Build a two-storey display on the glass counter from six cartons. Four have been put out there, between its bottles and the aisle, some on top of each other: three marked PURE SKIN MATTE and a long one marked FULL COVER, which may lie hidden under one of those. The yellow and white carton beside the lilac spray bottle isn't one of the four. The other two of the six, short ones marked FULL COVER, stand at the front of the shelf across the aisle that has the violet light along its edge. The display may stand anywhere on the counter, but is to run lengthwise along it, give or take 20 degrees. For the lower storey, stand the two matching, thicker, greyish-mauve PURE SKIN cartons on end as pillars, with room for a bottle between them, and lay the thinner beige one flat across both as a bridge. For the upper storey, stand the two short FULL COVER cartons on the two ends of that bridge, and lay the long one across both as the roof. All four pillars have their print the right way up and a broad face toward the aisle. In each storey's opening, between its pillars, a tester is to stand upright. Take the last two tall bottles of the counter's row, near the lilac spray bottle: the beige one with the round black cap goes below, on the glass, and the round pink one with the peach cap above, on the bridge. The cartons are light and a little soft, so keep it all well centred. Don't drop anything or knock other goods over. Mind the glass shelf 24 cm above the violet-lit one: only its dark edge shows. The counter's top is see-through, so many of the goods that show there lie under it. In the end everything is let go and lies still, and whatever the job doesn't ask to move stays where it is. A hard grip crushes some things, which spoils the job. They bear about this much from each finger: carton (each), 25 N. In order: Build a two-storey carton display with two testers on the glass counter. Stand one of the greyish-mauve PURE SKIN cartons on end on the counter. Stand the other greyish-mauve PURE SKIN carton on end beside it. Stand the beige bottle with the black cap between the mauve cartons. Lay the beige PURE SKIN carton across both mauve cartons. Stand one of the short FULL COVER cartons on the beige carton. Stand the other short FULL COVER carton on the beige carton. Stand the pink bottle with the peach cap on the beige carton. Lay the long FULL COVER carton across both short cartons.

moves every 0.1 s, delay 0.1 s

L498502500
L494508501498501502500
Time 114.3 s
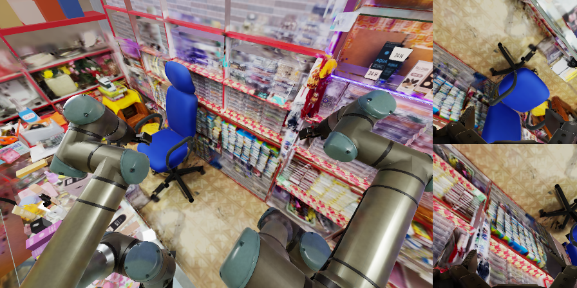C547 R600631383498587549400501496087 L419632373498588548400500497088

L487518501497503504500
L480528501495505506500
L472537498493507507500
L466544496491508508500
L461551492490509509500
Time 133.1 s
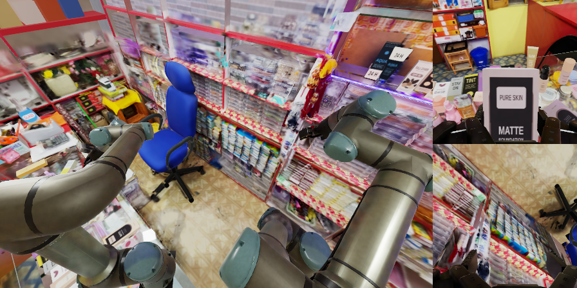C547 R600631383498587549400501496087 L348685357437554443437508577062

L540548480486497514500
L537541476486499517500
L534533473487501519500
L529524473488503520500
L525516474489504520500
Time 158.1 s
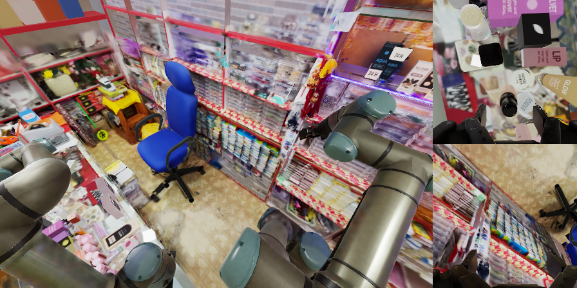C547 R600631383498587549400501496087 L282703350500600500420500439062

L500518499
L501517500
L500514500
L500511500
L500508500
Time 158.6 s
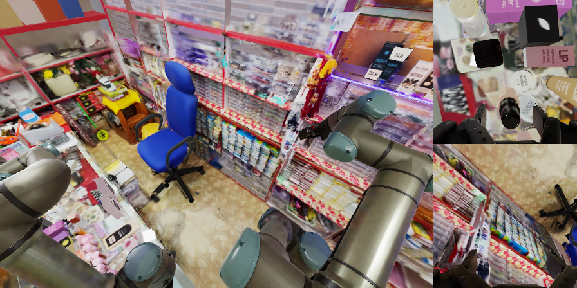C547 R600631383498587549400501496087 L282709350500600500420500439062

L501506500
L501504500
L501503500
L500502500500500500460
L500502500500500500460
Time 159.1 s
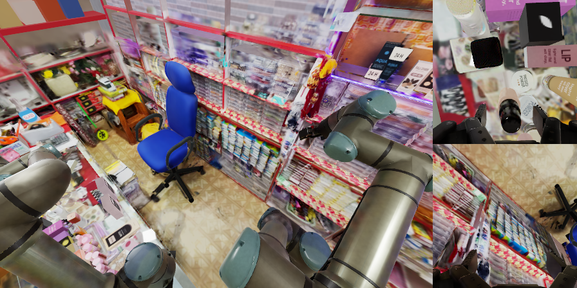C547 R600631383498587549400501496087 L282710350500600500420500439062

L500502500500500500460
L501501500500500500460
L501501500500500500471
L501501499500500499472
L501501499500500499472
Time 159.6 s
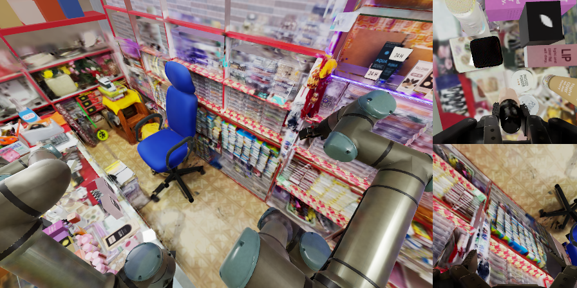C547 R600631383498587549400501496087 L282711350500600500420500439028

L501501499500500499472
hold
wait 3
L500493500
L500485500
L500468500
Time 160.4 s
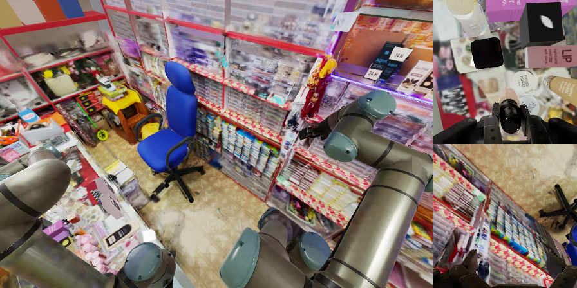C547 R600631383498587549400501496087 L282708350501600500420501439028

L499455501
L499447501
L499446501
L499445500
L499445500
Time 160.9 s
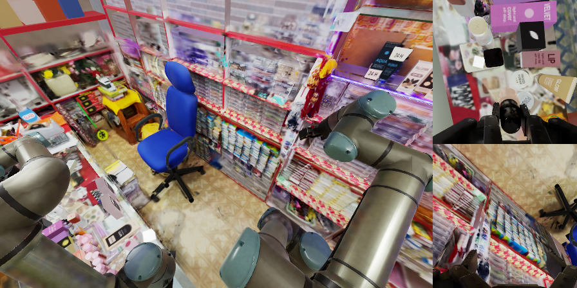C547 R600631383498587549400501496087 L282686350501600500420501439028

L499464500
L499482500
L500497500
L499497500
L499497500
L499497500
L500498500
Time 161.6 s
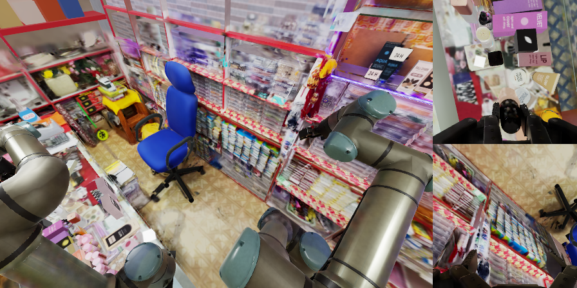C547 R600631383498587549400501496087 L282680350501600500420501439028

hold
hold
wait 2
L510496504
L536486513
L573475523
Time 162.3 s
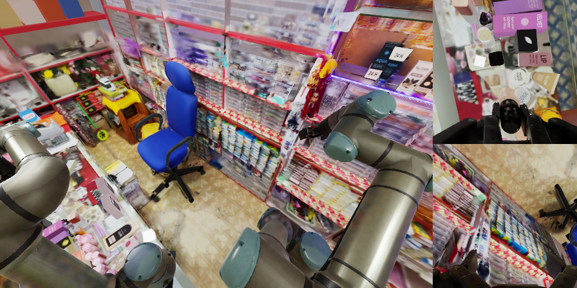C547 R600631383498587549400501496087 L286678351500600500421501439028

L605468526
L625469518
L633476505
L627488491
L609497482
